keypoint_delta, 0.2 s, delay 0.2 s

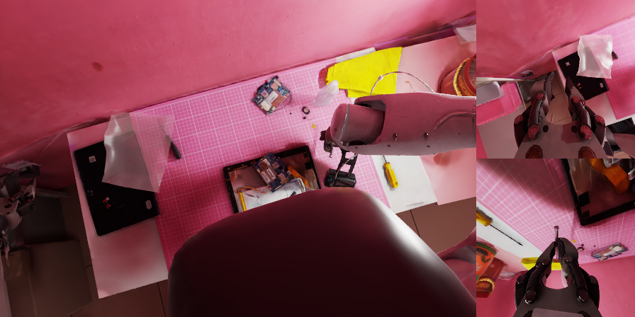R 246 958 196, 4 100 6, -98 3 20, 4. L -448 797 76, 5 71 70, 100 0 -7, 21. Camera 1015, 0 99 16, 100 0 0

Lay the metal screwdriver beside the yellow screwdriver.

R563499495504498503512500497 L500500500505500500496500501
